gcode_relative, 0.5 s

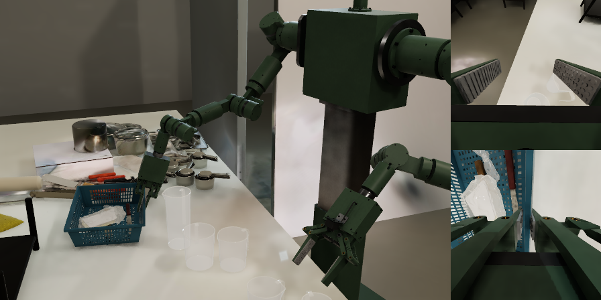R 655 -411 59, 29 -12 -95, -88 36 -32, 11. L 584 421 239, 74 2 -68, 1 -100 -1, 85. Base. Camera 1215 1090 862, -49 -80 -34, -85 52 0

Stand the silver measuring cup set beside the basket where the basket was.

T1 G91 G1 X1.2 Y0.0 Z0.6 A0.0 B0.0 C-0.5 S42.6
